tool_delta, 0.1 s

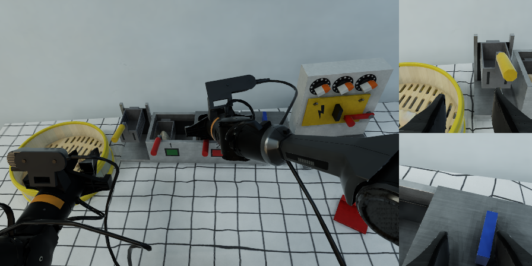R 8 465 509, -16 56 81, 98 -1 21, 33. L -238 406 360, 5 22 97, 100 1 -5, 32. Camera 564, -4 70 71, 100 5 0

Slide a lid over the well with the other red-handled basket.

R507455509502501500499 L500500500500500500501
